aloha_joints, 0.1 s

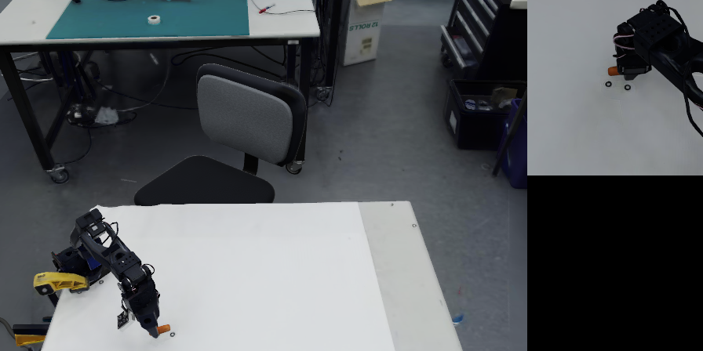R joints 91 31 -19 67 150, 273 -8 40, 17 -4 -98, 81 -56 16, 14. Camera 807 -232 949, -51 54 -67, 73 69 -1
[1.592, 0.550, -0.339, 1.176, 2.613, 0.13]

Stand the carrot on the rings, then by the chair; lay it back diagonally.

[1.595, 0.474, -0.283, 1.164, 2.388, 0.00]
